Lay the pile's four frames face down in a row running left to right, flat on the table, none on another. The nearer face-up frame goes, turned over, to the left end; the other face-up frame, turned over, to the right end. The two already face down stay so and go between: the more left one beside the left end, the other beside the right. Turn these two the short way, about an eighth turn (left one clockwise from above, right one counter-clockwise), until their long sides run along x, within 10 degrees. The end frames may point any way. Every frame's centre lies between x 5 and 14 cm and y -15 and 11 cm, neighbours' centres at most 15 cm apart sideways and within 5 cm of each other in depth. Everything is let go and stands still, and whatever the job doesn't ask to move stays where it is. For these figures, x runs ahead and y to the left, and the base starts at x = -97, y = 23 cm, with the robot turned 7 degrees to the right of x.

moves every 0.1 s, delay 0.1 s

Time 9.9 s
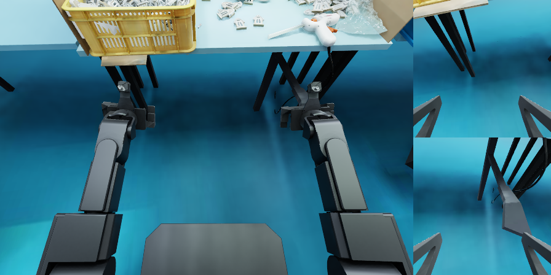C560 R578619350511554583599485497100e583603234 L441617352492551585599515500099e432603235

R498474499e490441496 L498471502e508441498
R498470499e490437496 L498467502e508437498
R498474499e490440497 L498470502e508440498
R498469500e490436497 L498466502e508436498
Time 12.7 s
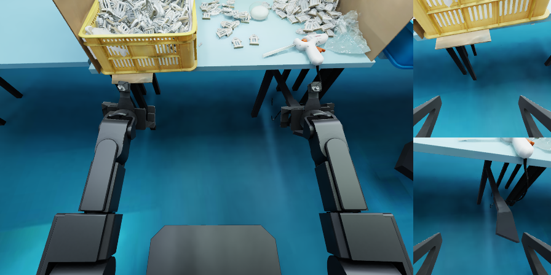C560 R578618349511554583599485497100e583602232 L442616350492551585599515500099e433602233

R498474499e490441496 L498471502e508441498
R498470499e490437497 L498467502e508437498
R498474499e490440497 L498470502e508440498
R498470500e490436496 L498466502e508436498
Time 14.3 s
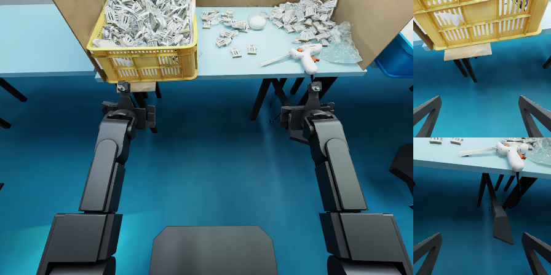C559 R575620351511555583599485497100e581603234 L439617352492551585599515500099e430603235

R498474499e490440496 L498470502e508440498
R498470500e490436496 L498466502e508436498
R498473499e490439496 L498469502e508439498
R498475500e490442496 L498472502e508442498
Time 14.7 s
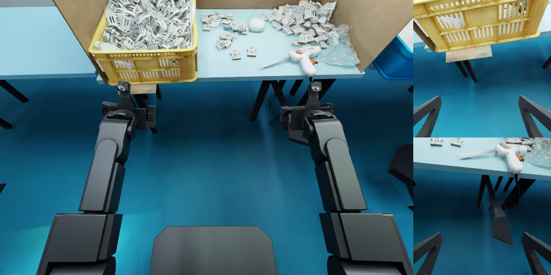C560 R577620347511555583599485497100e582604230 L440618348492552585599515500099e431604231

R498479500e490445497 L498475502e508445498
R498481499e490448496 L498478502e508448498
R498485498e490451497 L498481501e508451498
R498486498e491454497 L499484500e507454498
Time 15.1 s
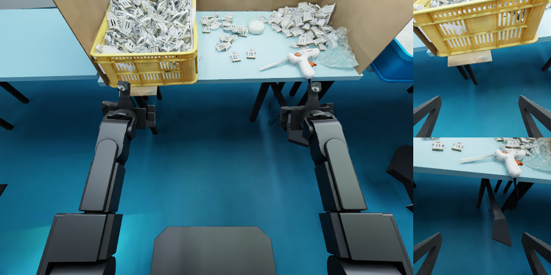C560 R576624350510554584599485498100e581607233 L439621351492550586599515500099e430607233

R498485499e491457498 L498483500e507456498
R497485499e491460498 L499483500e507459498
R498484499e492463498 L500483500e507462498
R500484499e494465498 L502484500e507465498
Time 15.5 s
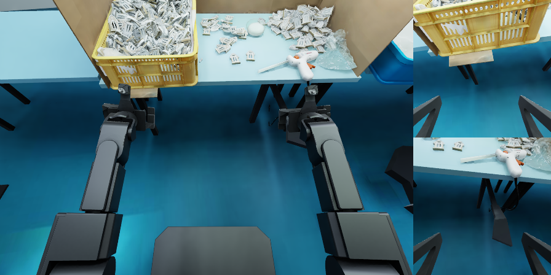C560 R581623348510554584599485498100e586603230 L444620348491550586599516501099e437603230

R502484498e496468498 L503483500e506468499
R501485498e497470498 L501484499e504471499
R500485499e497473498 L500483500e503473499
R499484500e497476500 L500484499e502476499
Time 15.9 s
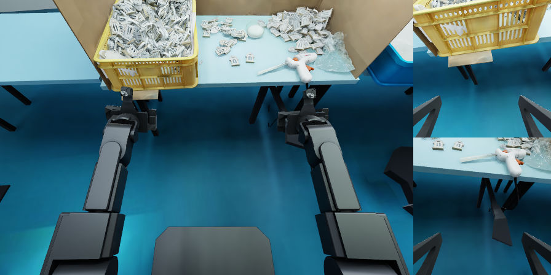C560 R577626348510554583599485499100e582602231 L440622349491550586599515501099e434603230

R499482500e498479500 L501484499e502479499
R500482501e500481500 L500484499e501482499
R501485501e500484500 L500487499e501485499
R501488501e500487500 L500490499e500488499
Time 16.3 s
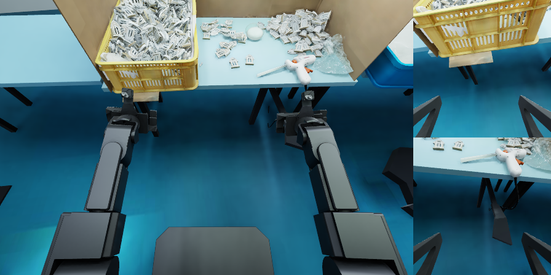C560 R576630351509555583599485499100e581606234 L440626352491551586599515502099e434606233

R501491501 L501493499e500491499
R501494501 L501496499
R500496501 L501498500
R500497501
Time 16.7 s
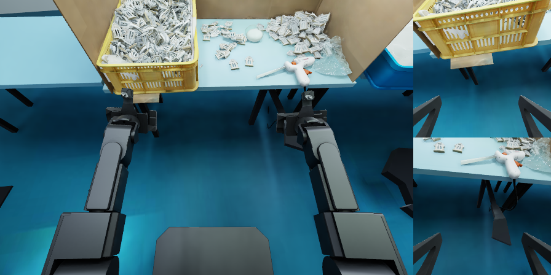C560 R577629344510555583599485498100e581605227 L441625346492551586599515501099e434605228

R500497501
R500497501
R500497501
R500498501
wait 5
L503497501e500499501
L511492506501501499500e499498506
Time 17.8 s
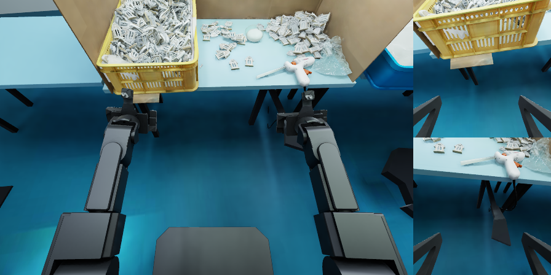C560 R577629344510554583599485498100e581605227 L441625346492550586599515500099e434605229

L522482512503502497500e498497514
L534470519504504495500e496495523
L543458525506506494500e495492532
L551449526507507494500e493490538
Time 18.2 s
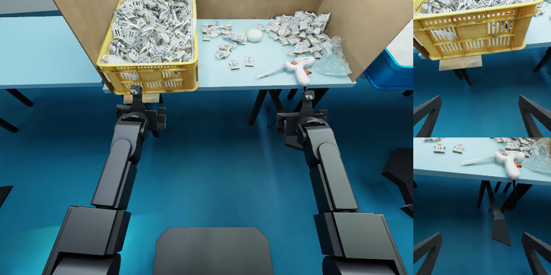C560 R577629344510554583599485498100e581605227 L454621350499550586600508497099e434604235

L558447522506508493500e493487541
L566448515504510493500e493484544
L569451508502512493500e493481546
L571455499501513494500e493478547
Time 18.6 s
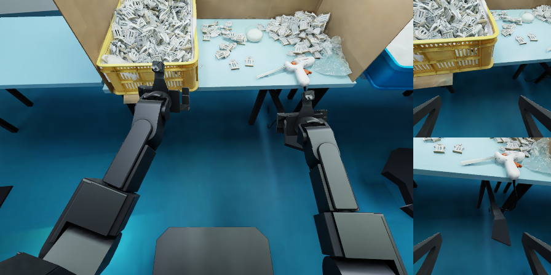C560 R577629344510554583599485498100e581605227 L479607355514549586599495487099e432599250

L568462491498513496500e494475547
L567472481495515497500e495473546
L560480474493514500500e496471544
L550490467491513503500e496469542
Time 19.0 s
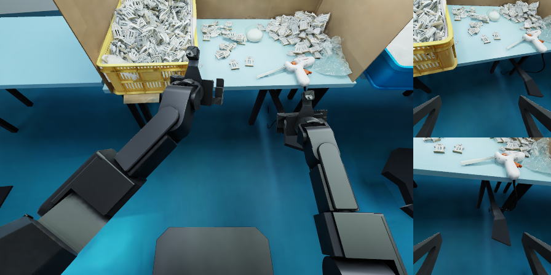C560 R577629344510554583599485498100e581605227 L504600348530557576595488472099e431590267

L541499462489513504500e497467539
L528506460488512507500e496467536
L515511460488510510500e497467532
L505515461488508511500e498468529
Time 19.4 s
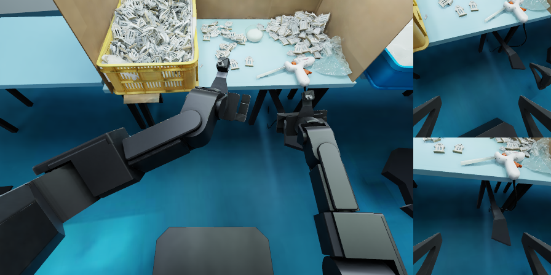C560 R577629344510554583599485498100e581605227 L516606331533574558592488462099e431579281

L498515464489507511500e498470525
L490515468490505511500e498473521
L485512474492503511500e498476517
L484509479493503510500e498479514
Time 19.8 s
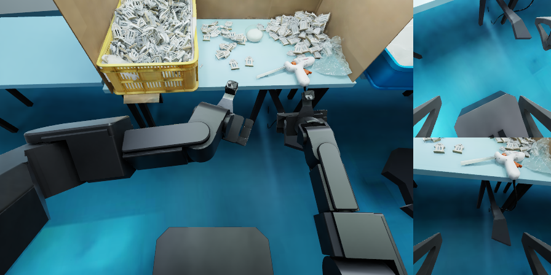C560 R577629344510554583599485498100e581605227 L514614318523587543591496459099e432570289

L487505485495502507500e498484510
L491500493498501504500e498489506
L496496497e498493503
L498494500
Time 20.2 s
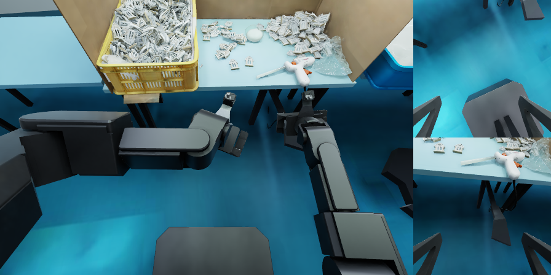C560 R577629344510554583599485498100e581605227 L510618313517591537591500458099e432566292

L498493501
L498493501
L498494501
L499495502
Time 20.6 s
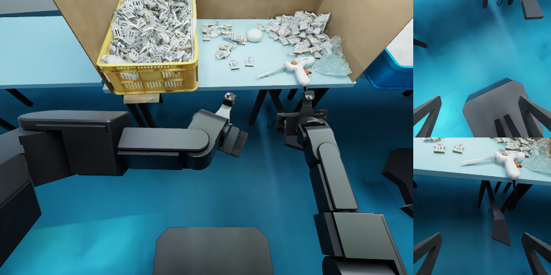C560 R577629344510554583599485498100e581605227 L510617313518591538590500457099e432566292

L500497500
hold
B505500500
B510500499
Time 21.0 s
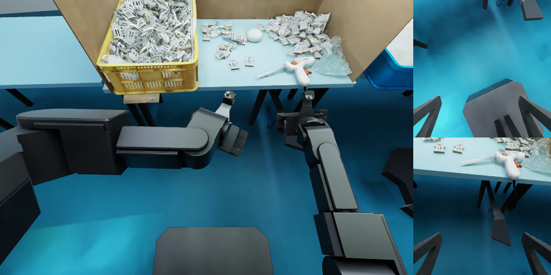C560 R577629344510554583599485498100e581605227 L510616313518591538590500457099e431565293

B515501499
B519501498
B520501498
B521501498
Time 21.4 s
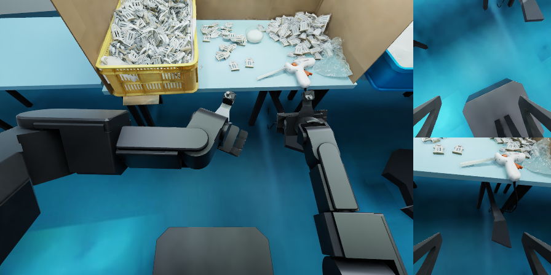C560 R578629345510554583599485497100e581605228 L510616315518591538590500457099e431565293

B521501498
B521502498
B521502498
B521502497
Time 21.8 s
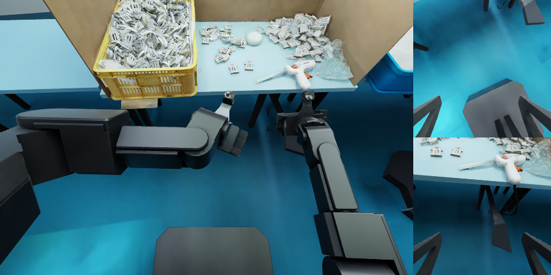C560 R577631350510554583599485498100e581607233 L510618319517591538591500458099e432568297

B520502497
B520502497
B520502498
B520502498
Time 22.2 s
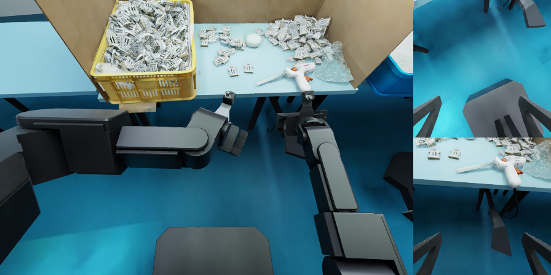C560 R579631350509554583599485499100e583607232 L512618318517591538591500458099e433568296

B521502498
B521502498
B521502498
B521502497
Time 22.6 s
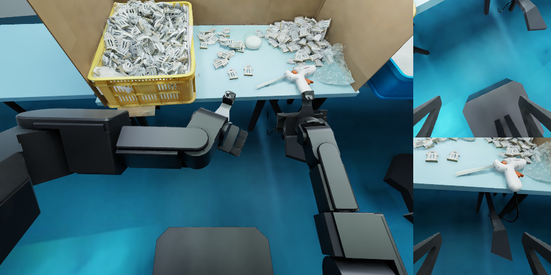C560 R577630352510554583599485498100e580606235 L509617321518591538590500457099e431566300

B521502497
B520502497
B520502498
B520502498
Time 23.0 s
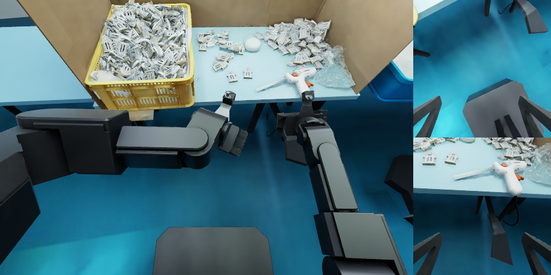C560 R576629350510554583599485498100e581605232 L509617319517591538591500458099e431566296

B520502498
B521502498
B521502497
B521502497
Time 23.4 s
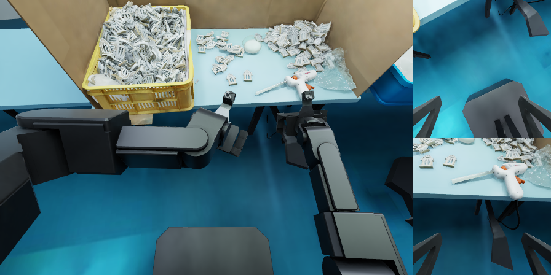C560 R580627349510554583599485497100e583604232 L513615319518591538590500457099e434564297

B521502497
B520502498
B520502498
B520502498
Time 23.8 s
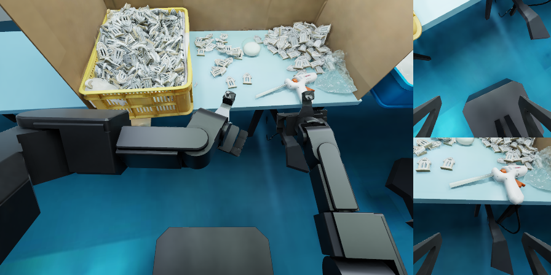C560 R572633347510554583599485497100e575609230 L505620317518591538590500457099e426569295

B520502498
B521502498
B521502497
B521502497
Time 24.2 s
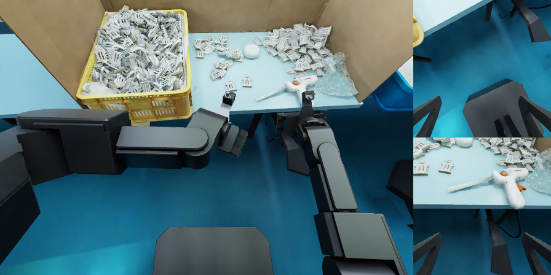C560 R575629348510554583599485498100e580605231 L508616317517591538591500458099e430565295

B521502497
B520502498
B520502498
B520502498
